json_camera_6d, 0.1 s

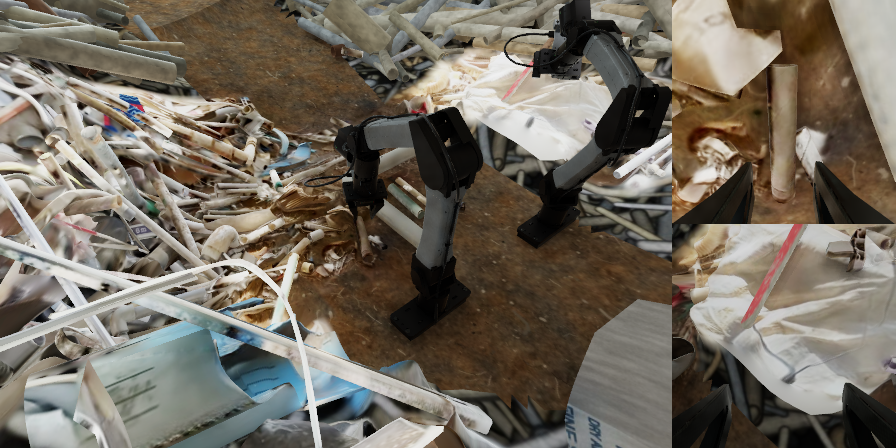R 584 -413 1237, 9 4 100, 99 9 -10, 71. L 69 -24 1150, -1 70 71, 99 -10 11, 40. Camera 859, 0 -72 -69
{"right": {"position": [0.584, -0.413, 1.237], "rotation": [0.094, -0.995, 0.028, 0.991, 0.091, -0.096], "gripper": 0.071}, "left": {"position": [0.069, -0.024, 1.150], "rotation": [-0.150, -0.708, 0.690, 0.989, -0.102, 0.111], "gripper": 0.040}}

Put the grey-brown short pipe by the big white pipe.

{"right": {"position": [0.584, -0.413, 1.237], "rotation": [0.094, -0.995, 0.027, 0.991, 0.092, -0.094], "gripper": 0.072}, "left": {"position": [0.067, -0.005, 1.184], "rotation": [-0.147, -0.794, 0.590, 0.989, -0.100, 0.112], "gripper": 0.040}}
